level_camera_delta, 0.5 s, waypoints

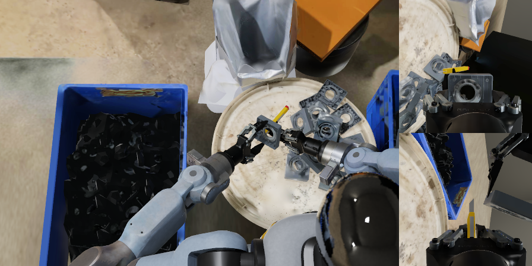R 211 1557 617, -82 32 48, -25 -95 21, 16. L 189 1486 583, 68 37 64, 2 -87 49, 80. Camera 1718, 0 93 36, 100 0 0

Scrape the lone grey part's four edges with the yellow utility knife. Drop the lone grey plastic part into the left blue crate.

R503482502500500500484 L500500500500500500460
